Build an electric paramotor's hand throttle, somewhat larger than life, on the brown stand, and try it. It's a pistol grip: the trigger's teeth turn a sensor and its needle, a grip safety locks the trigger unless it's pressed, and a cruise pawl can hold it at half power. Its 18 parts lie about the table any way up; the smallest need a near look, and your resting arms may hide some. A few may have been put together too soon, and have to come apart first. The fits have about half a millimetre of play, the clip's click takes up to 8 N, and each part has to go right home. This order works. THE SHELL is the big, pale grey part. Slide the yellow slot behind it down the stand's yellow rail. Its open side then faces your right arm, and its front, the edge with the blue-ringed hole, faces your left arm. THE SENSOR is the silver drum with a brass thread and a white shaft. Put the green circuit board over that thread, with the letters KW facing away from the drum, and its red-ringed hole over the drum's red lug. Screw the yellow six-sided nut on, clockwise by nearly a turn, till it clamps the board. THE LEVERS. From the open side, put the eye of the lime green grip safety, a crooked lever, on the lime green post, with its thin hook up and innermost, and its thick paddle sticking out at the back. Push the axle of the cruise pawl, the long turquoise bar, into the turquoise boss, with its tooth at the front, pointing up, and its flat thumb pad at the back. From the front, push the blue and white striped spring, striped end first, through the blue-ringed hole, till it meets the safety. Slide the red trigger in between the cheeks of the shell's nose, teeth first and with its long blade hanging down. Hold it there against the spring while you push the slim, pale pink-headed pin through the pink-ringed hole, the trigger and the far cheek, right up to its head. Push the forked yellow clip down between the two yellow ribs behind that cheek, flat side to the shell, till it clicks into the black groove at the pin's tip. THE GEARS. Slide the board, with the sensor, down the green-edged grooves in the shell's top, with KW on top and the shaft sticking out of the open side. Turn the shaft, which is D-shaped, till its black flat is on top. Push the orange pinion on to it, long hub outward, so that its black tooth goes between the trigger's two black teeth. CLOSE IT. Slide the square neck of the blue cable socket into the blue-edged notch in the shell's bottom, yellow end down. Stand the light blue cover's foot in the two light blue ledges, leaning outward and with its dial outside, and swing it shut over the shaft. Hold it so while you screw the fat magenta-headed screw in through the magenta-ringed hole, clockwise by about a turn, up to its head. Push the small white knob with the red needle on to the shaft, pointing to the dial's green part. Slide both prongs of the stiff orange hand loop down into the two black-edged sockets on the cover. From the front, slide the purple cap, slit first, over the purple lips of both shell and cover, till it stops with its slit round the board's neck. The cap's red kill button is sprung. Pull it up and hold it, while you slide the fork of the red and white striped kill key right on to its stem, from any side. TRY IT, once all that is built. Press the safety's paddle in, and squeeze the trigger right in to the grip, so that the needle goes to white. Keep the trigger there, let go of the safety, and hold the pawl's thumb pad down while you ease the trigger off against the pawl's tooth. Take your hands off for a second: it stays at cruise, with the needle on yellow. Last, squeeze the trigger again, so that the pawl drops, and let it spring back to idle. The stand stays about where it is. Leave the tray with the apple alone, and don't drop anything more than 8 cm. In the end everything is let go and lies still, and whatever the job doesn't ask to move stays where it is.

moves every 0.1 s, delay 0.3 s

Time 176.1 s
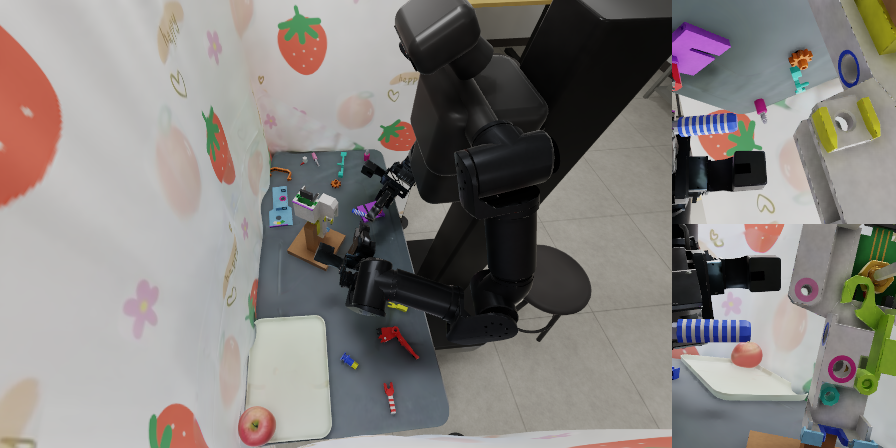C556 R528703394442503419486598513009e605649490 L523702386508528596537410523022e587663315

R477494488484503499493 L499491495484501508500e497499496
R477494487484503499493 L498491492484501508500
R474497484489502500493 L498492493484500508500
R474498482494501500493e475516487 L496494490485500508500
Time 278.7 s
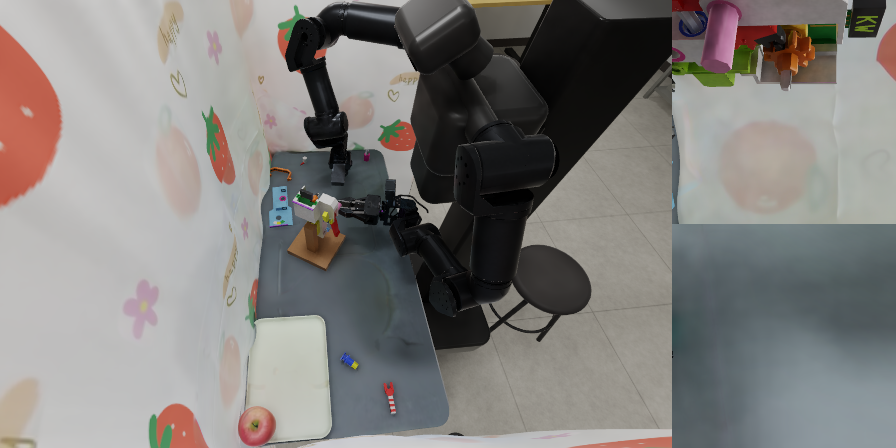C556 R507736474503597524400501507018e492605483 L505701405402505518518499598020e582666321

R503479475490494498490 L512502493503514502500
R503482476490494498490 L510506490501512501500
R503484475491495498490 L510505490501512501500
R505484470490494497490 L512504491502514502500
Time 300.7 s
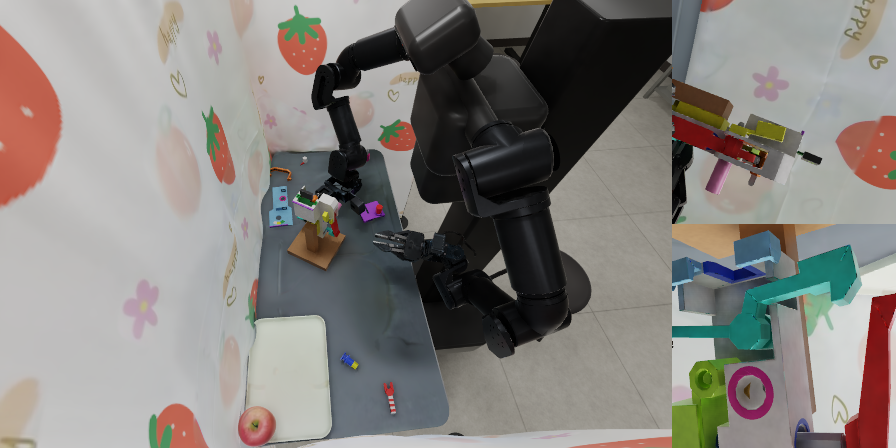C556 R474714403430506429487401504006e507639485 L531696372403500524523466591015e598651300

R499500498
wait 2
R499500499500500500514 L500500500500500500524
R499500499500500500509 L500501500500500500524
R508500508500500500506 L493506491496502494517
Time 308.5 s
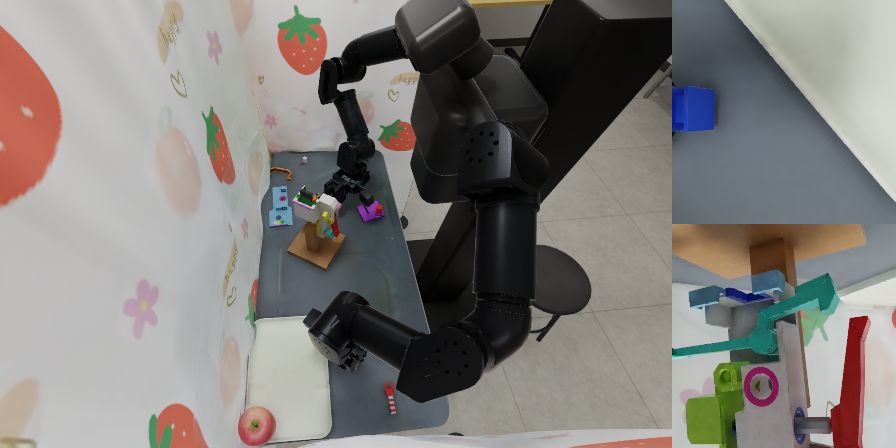C556 R482714410432512428484401498015e511637494 L516735295514599490558500581017e556627280

R494496501510495498500 L503494535507500510490
R494495500509495498500 L504496536507500510490
R493495501510494497500 L504498536507499510490
R493495500510494497500 L505500536507499510490
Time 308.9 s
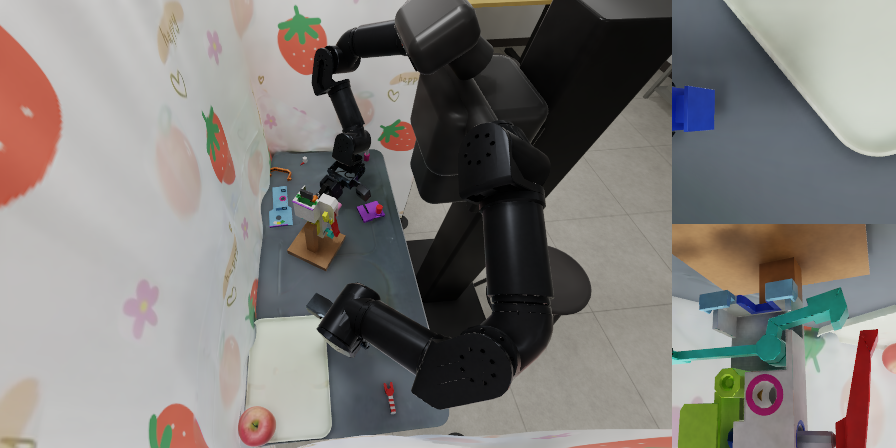C556 R480714410438525426481403483015e506629495 L515728304502600496557502582017e561622277

R492494500509495498500 L505500535507499510490
R494494499509494498500 L506501537507499509490
R495495499510494498500e486474490 L507501537507500509490
R494495499510494498500e486474488 L507501537507500509490
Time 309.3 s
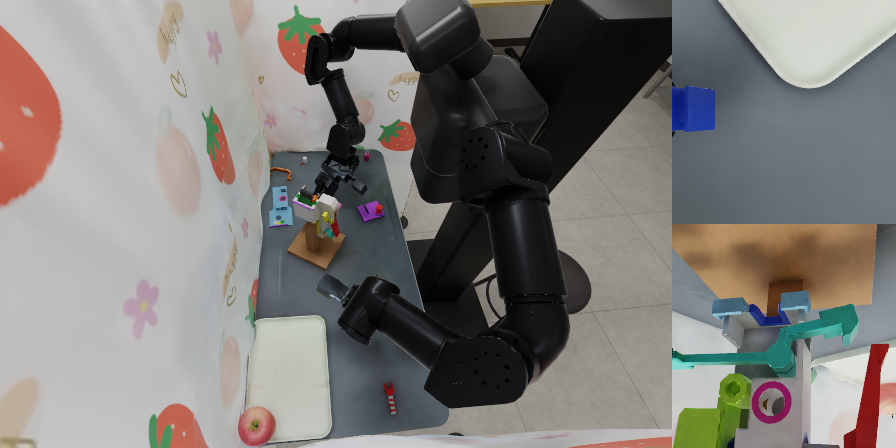C556 R479713411445540427477408468015e501621494 L515727319485599505556504583017e566621275

R494495498510494498500 L507501537508499509490
R493495500510494498500 L506502538508499509490
R494495499510494497500 L507502539507500509490
R493495500510495497500 L507501540507500510490
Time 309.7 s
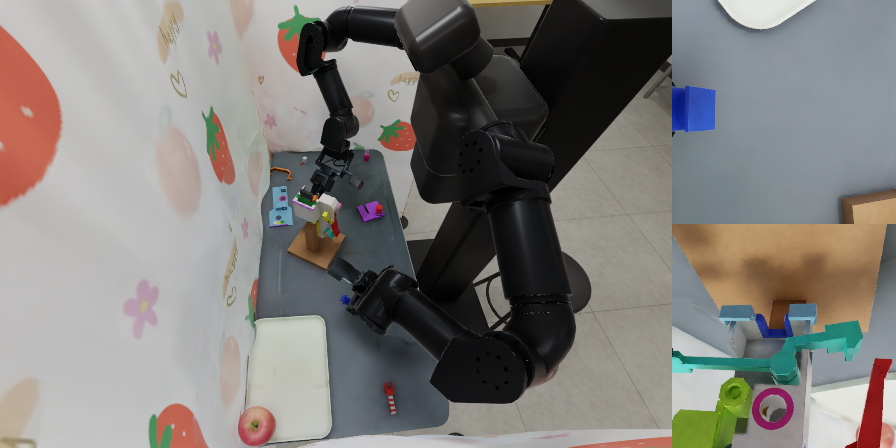C556 R477713411453552429477415453015e497611491 L515727333470594514554504584017e570622276

R493495499509494498500 L507501539508499509490
R494496500509494498500 L508502539508499509490
R493496501510494498500 L506501538507499510490e514523512
R493495500510495498500 L507502537507499508490e515524514
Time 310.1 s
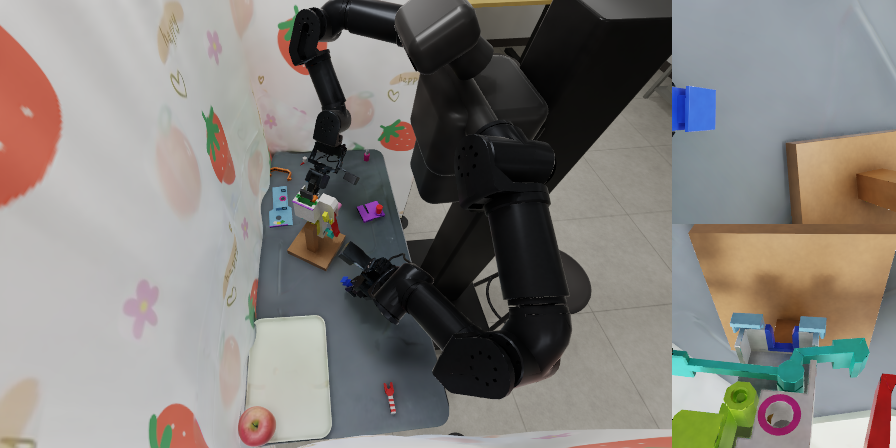C556 R476712411461565435477424439015e493602487 L515727348455587523552505585017e573628278

R493495500510495498500 L505502537508499508490
R494496500510494497500 L503502537508499510490
R492496500510494497500 L503503536507499509490
R491496500510495498500 L502503537507499509490
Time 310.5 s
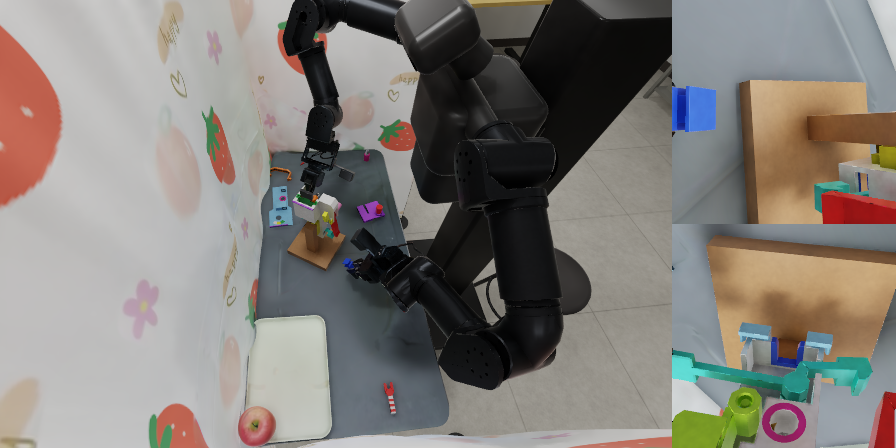C556 R474711412469575442479435427015e491594482 L515727364442576530551504586017e577636283

R492496500510495498500 L497502537507499510490
R494496500510494498500 L498503536507499509490
R487493501507495499500 L493503534507499509490
R481490502505497499500 L489503533507499509490
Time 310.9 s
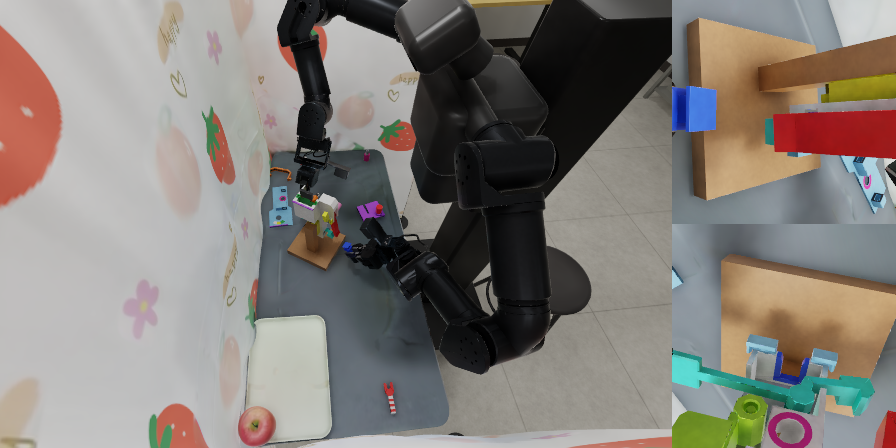C556 R473711412477585452481448417015e490587476 L514727378431562537549504587017e580646291

R477490504504499500500 L487502533507499510490e507524533
R485493502e502497505 L484503531507499510490e505523535
R494497500e501502508 L481504526507498509490
L479504521505498509490
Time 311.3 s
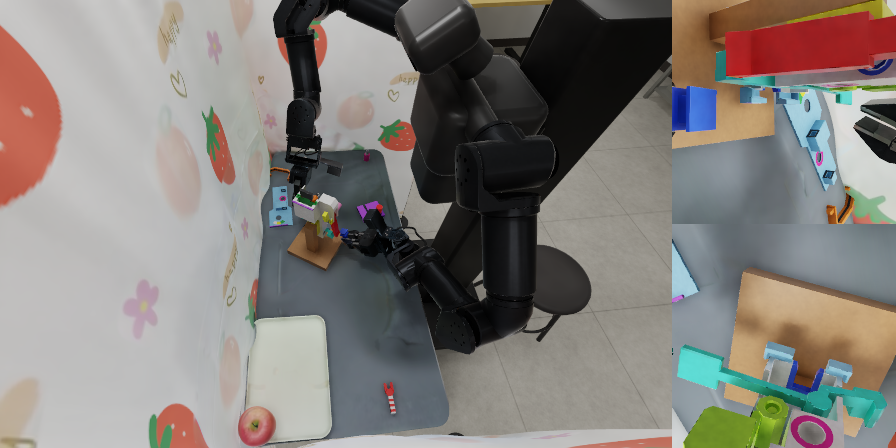C556 R468709413483590460485457411015e489583473 L509727392422547541548502588017e581656302

L484502514503499506490
L485502506502499503490
L483502500502499503490
L484502499
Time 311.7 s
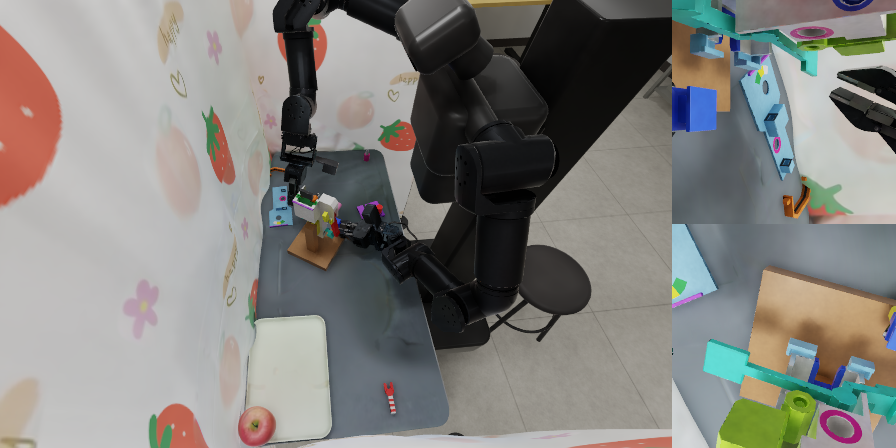C556 R465707413482590461486458410015e490582474 L503728403416533543546501589017e580664314

L487502498501500501490
L489500499
Re501503506 L490501499501500502490
Re501503506 L491500500
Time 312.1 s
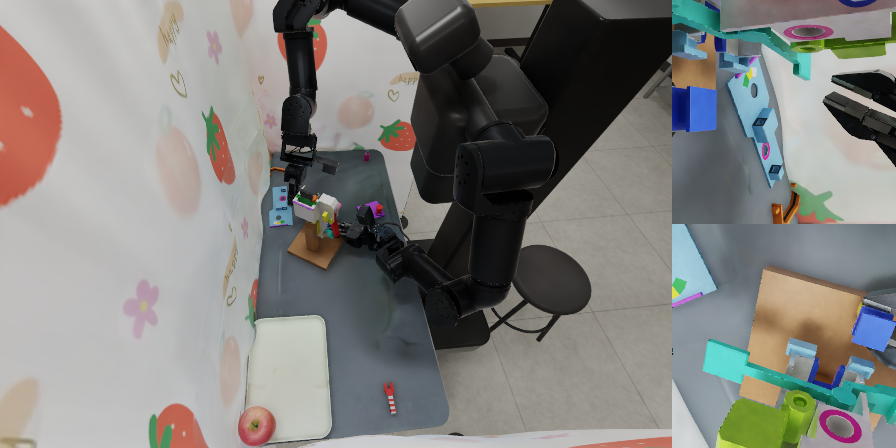C556 R465707413482590461486458410015e490582474 L497729404415529544546501589017e578666318

L492501499
L491500499501499501490
L493500499
L497500500
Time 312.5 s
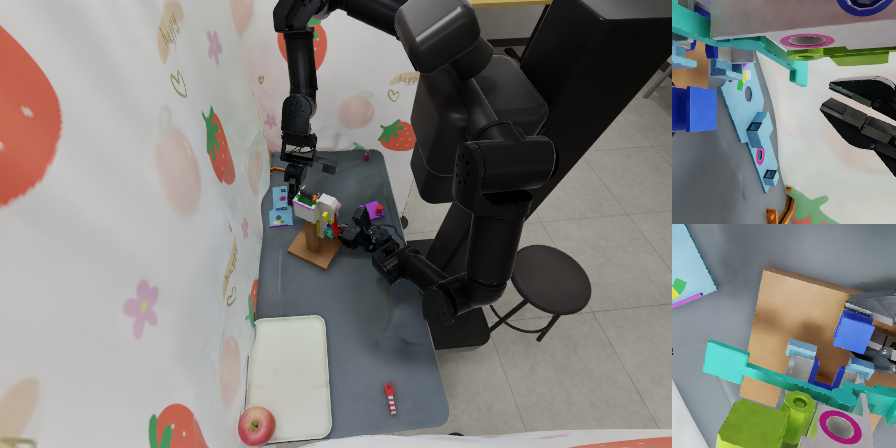C556 R465707413482590461485458410015e490583475 L494729404415527544546500589017e576666320

hold
hold
hold
hold
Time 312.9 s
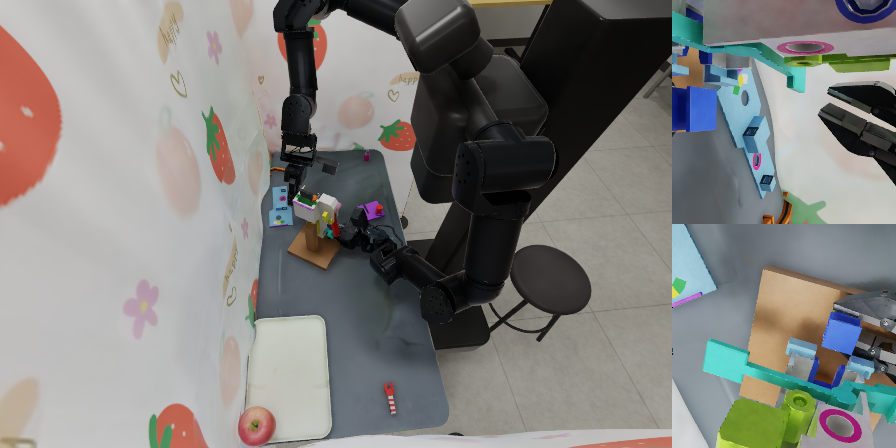C556 R465707413482590461485458410015e490583475 L492729403414526544545500589017e575667321

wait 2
L498500497
L497500494
L496500492
L496501492499501500490
L497500494
L498499495
L499499497
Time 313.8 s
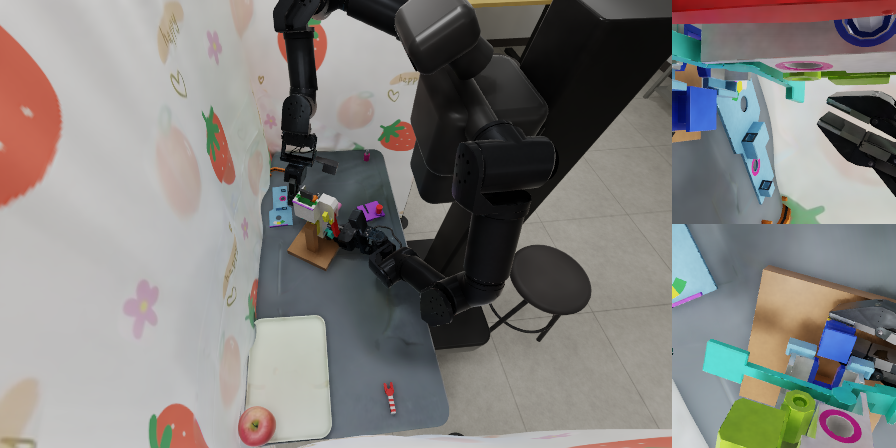C556 R465707413482590461486458410015e490583475 L491729402414526544545500589017e575666320

L499500497
L499500497
L499500496
L498500496
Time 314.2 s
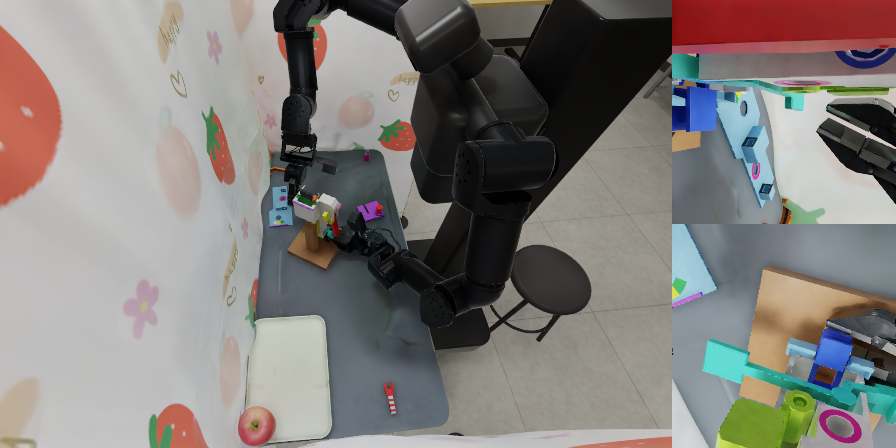C556 R465707413482590461486458410015e490583475 L490729400414526544546500589017e575666319

L497500495
L497500493
L497500493
L497500493
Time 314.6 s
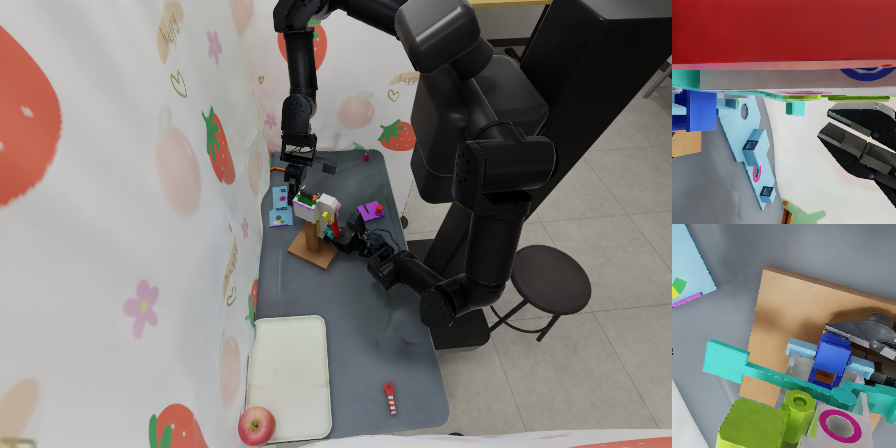C556 R465707413482590461486458410015e490583475 L490729399414527544546500589017e575666318

L497500493
L497500493
L498500495
L498500496
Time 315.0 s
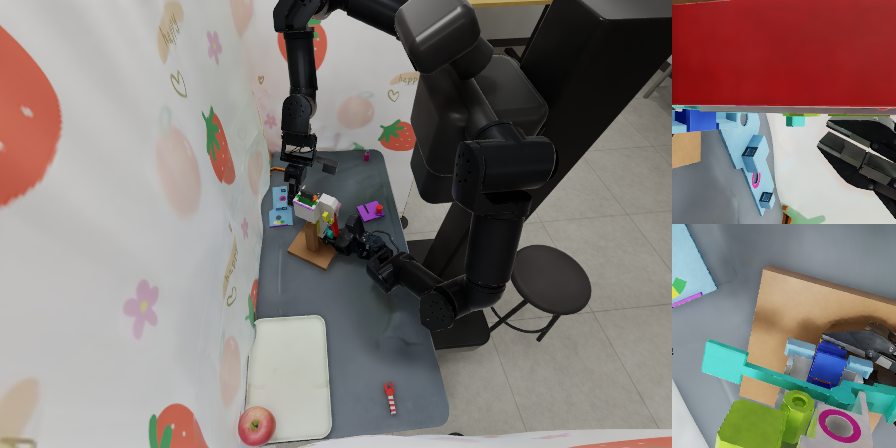C556 R465707413482590461486458410015e490583475 L489729397414526544546500589017e574665317

L498500496
L498500496
L498500496
L498500496
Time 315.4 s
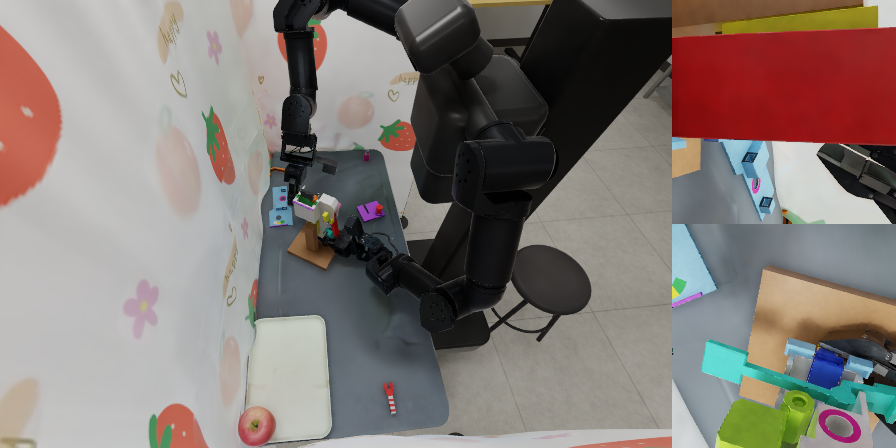C556 R465707413482590461486458410015e490583475 L488729396414526544546500589017e574665317

L499500496
L499500497
L499500498
hold
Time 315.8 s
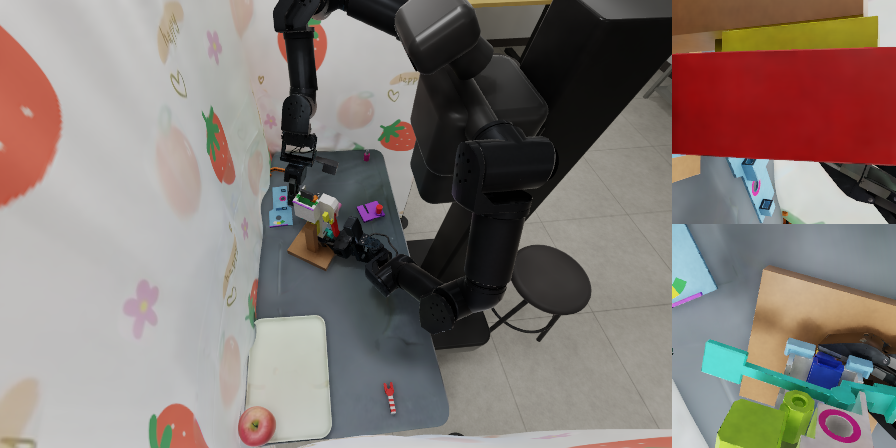C556 R465707413482590461486458410015e490583475 L487729395414526545546500589017e574665316

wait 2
R500500500500500500531 L500500499499500500514
R500500500500500500531 L500500499500500500509
R512503505505494498521 L509497495500500500507
R524505509509487495506 L519495493
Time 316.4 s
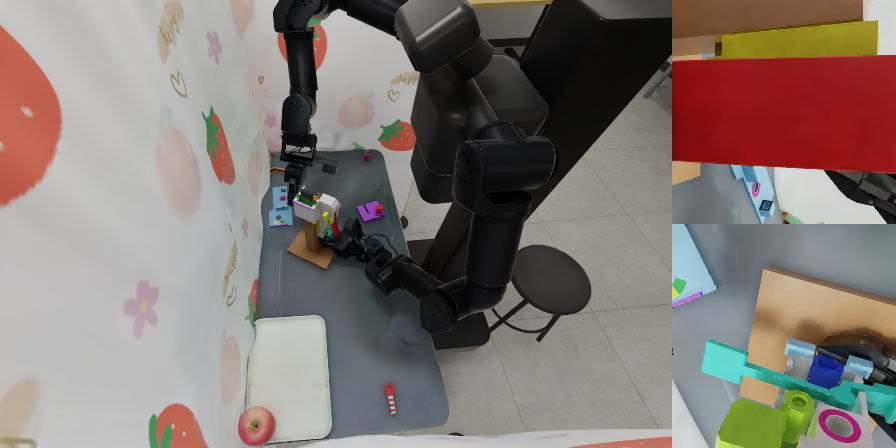C556 R465707413482590461486458410019e490583475 L487729395414527544546500589017e574665316

R529505510510484494500 L527494490
R526505511510485495500 L529494489
R526505511511485496500 L519497495
R527505510511485495500e499502494 L509500500
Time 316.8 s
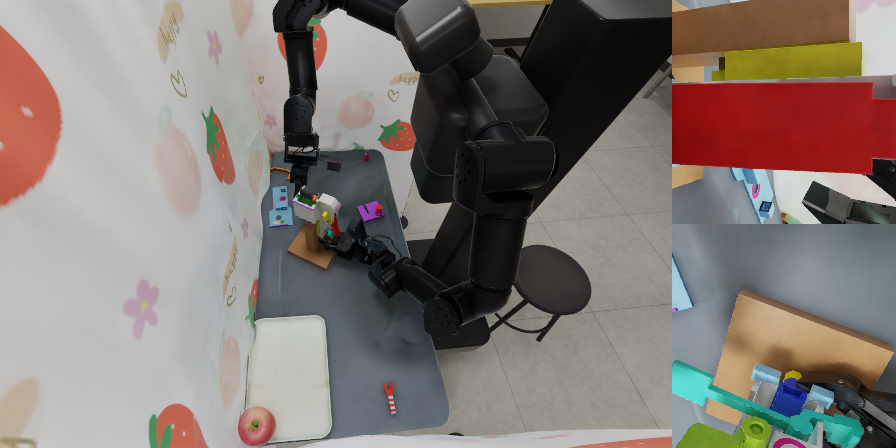C556 R473709416491594466495466406045e490582473 L491728392414526544546501589025e576663313

R528505510510485495500e499506498 L503499503
R528506510509486494500 L503500502
R529507512510485494500 L503500502
R526507514511485495500e498509493 L503500502
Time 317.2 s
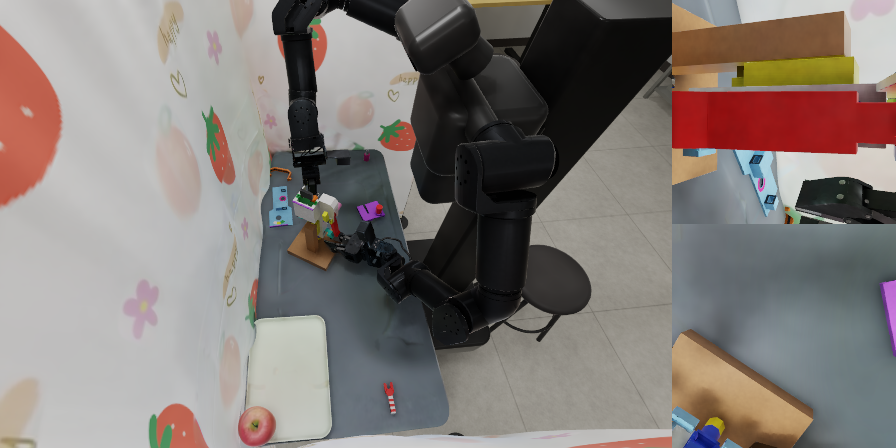C556 R484711421504598481514481403045e489580467 L496726389414526544546501589025e579661309

R526507516511485495500e498513498 L502500502
R526507514509486494500
R525507517510486494500
R523507519510485494500e498515493
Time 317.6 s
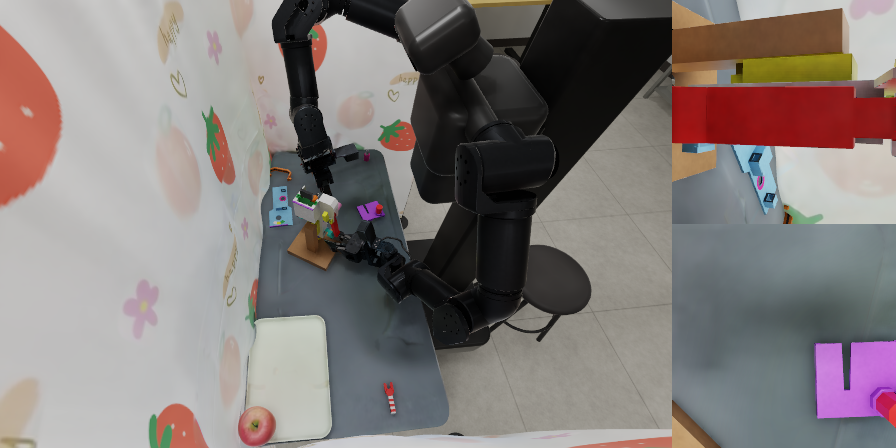C556 R495714427514599499534494406045e488583464 L497726390414526544546501589025e579661309

R522507521510485494500e498519498
R523507520510486494500
R522507522510485494500
R520507523510485494500e499521493
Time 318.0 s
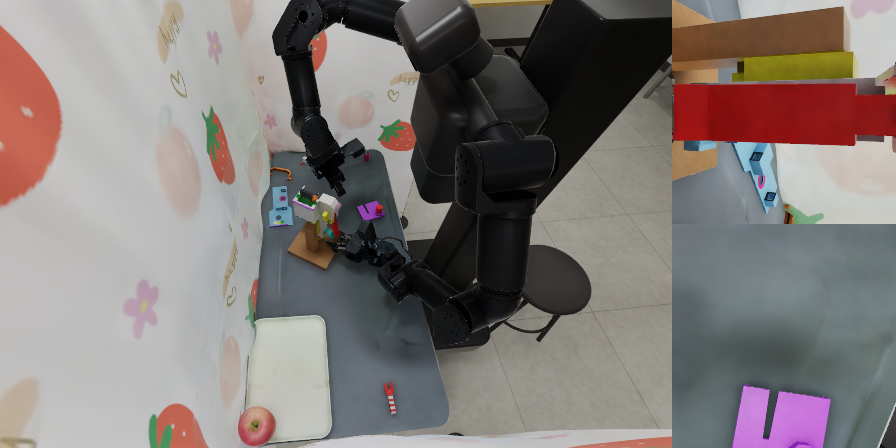C556 R504716435520596517554504416045e488587460 L497726390414527544546501589025e579661309

R518507526511485494500e500525498
R520508523510486493500
R519508524510486494500
R518507525510485494500e502525493
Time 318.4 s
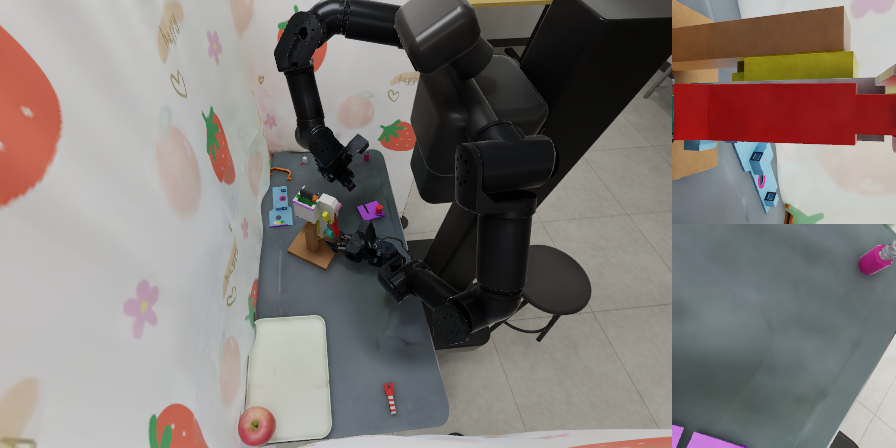C556 R512719445521591537571511431045e487594456 L497726390414527544546501589025e579661309

R518506527511485494500e503529498
R520508524510486494500
R519508524510485494500
R518506526511485493500e508531493
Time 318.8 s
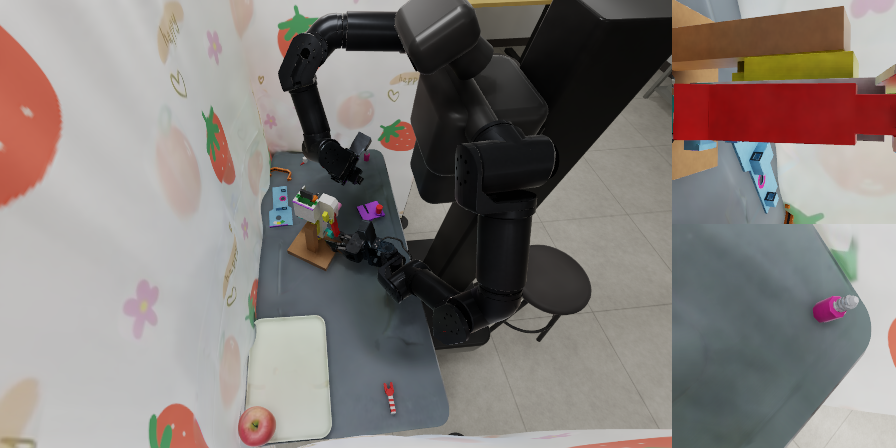C556 R519721455518582554585514450045e488603452 L497726390414527544546501589025e579661309

R518506527511485493500e509534499
R521509525510486493500
R520508526510485494500
R518507526510485494500e515537503
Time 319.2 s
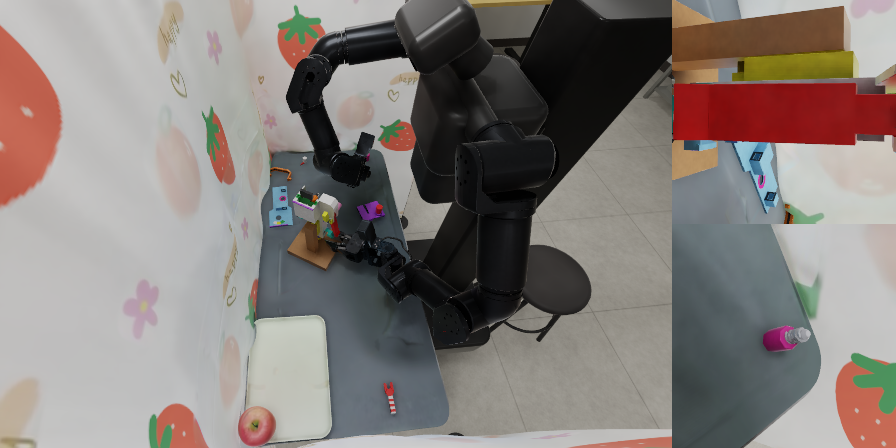C556 R525723466511571570595513472045e491614449 L497726390414527544546501589025e579661309

R518508526510487493500e517537507
R517508523509489494500
R513506517507491496500
R508506513504494497500e511519510
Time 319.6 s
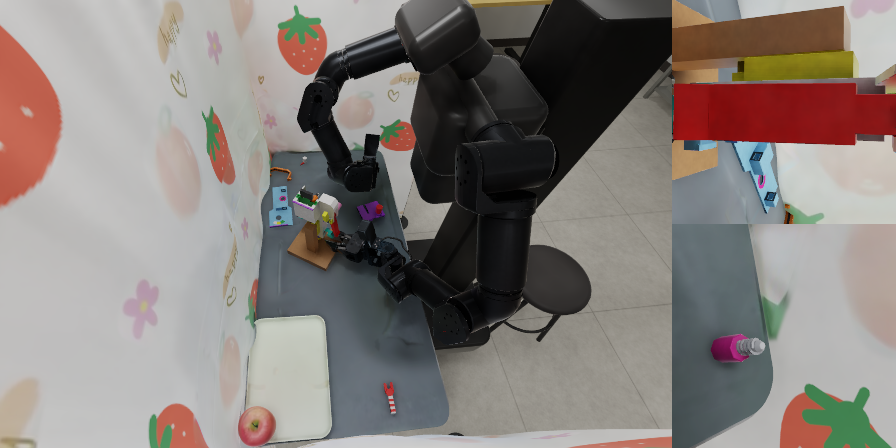C556 R530726477500559580600508495045e496627449 L497726390414527544546501589025e579661309

R505506512503497498500e509516517
R505505512
R504505508501499499500
R502504507
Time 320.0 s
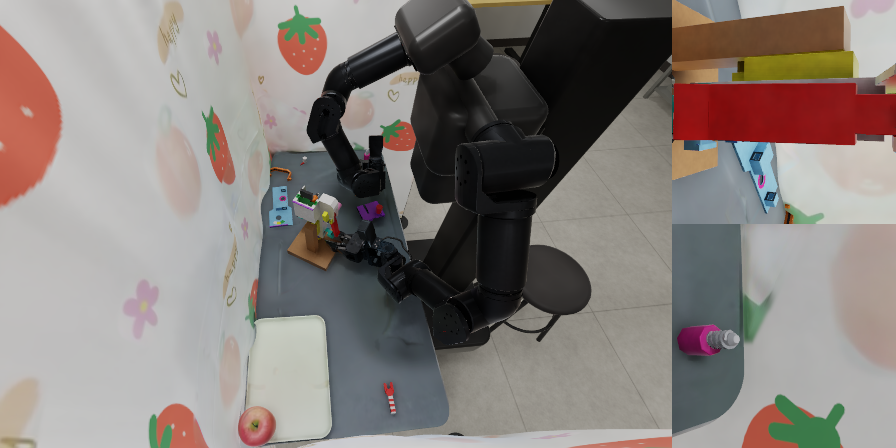C556 R534728483492553585600503507045e501637451 L497726390414527544546501589025e579661309

R502503507502499499500e508511518
R501502508502498499500e509512521
R506504508
R504503504
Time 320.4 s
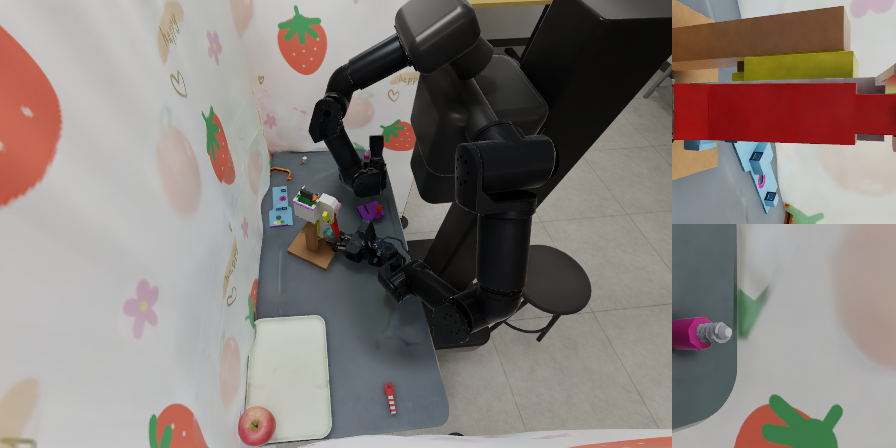C556 R534730487490551585599502510045e503640454 L497726390414527544546501589025e579661309

R501501502
Re503503505
Re503503504
R502500500
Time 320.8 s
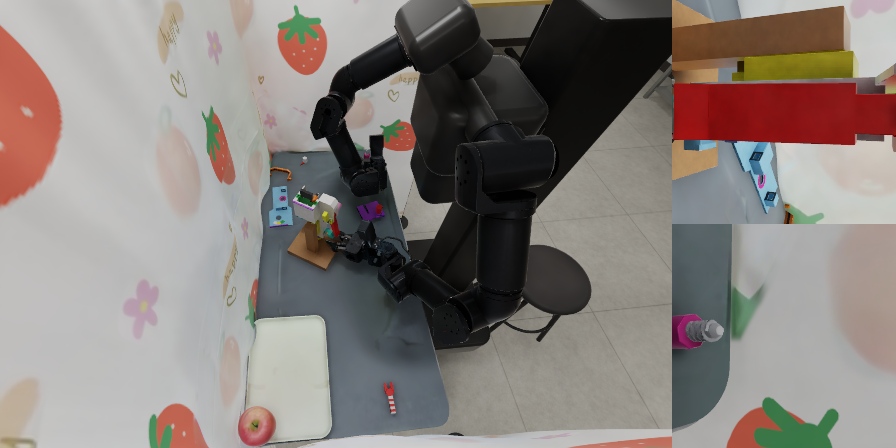C556 R535731489490550586599501511045e505643460 L497726390414527544546501589025e579661309

hold
hold
hold
hold
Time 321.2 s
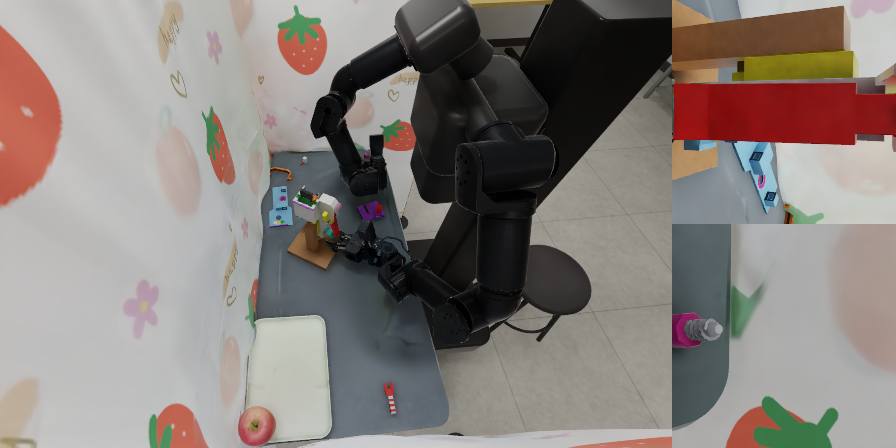C556 R535731489491550586599501510045e505644461 L497726390414527544546501589025e579661309

R500502504500495500500
R500504508500490500500
R502504510500487499500
R502504509500487499500
R502505509500493499500
R501505508
